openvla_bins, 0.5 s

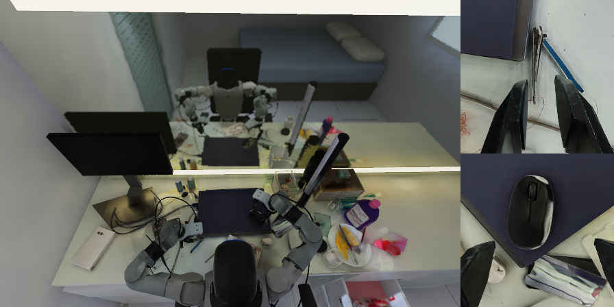R 159 268 938, -24 51 83, 56 -62 55, 82. L -173 387 913, 33 57 75, 19 74 -65, 19. Camera 995, 2 -65 -76

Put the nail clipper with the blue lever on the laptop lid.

153 108 91 128 127 128 254 128 128 128 128 128 128 56
